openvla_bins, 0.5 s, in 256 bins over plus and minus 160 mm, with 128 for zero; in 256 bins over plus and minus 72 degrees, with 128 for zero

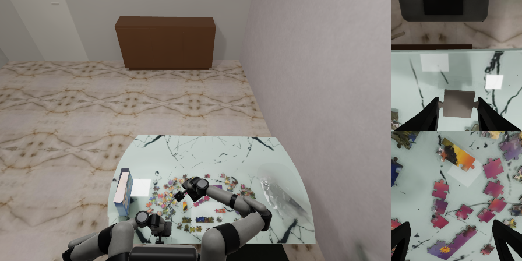R -22 379 1156, -4 67 74, -60 -61 52, 81. L -185 581 1111, -3 68 73, -100 -3 -2, 37. Camera 1245, 3 -67 -74

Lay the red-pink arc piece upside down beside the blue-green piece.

128 128 128 128 128 128 232 128 128 128 128 128 128 90
